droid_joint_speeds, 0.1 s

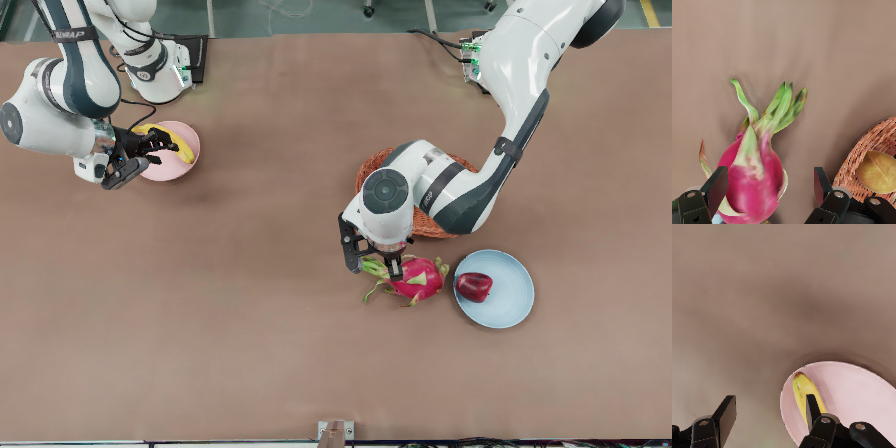R joints -23 -10 26 -149 31 117 -39, 331 -414 154, -33 37 -87, 29 -84 -46, 59. L joints -20 43 -22 -75 23 111 36, 606 140 149, 0 13 -99, -99 -17 -3, 71. Camera 862 33 1045, -35 -2 -94, 1 100 -2

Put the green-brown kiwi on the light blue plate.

[0.00, 0.00, 0.00, 0.00, 0.00, 0.00, 0.00, 0.32, 0.10, -0.65, 0.02, -1.07, -0.29, 0.58, -1.14, 0.17]
